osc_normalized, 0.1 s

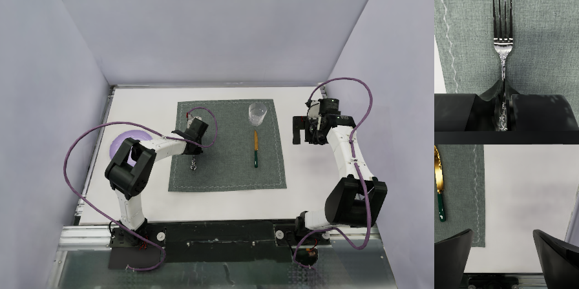R 329 -344 160, 49 1 -87, 2 -100 0, 91. L 363 110 21, 54 2 -84, 1 -100 -1, 5. Camera -161 15 957, 51 -1 -86, -1 -100 0

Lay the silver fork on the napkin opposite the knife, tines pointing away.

[0.000, 0.000, 0.000, 0.000, 0.000, 0.000, -0.99, 0.000, 0.000, 0.000, 0.000, 0.000, 0.000, 1.00]
